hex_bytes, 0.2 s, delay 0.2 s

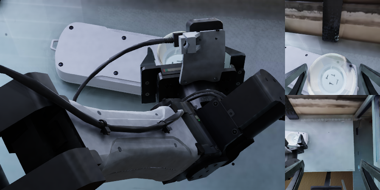R 292 411 263, 3 88 48, 100 0 -7, 98. L 76 637 355, -14 39 91, 99 1 14, 94. Camera 719, 2 91 41, 100 -3 0

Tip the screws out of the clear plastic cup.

800800800800800800000800800800800800800257
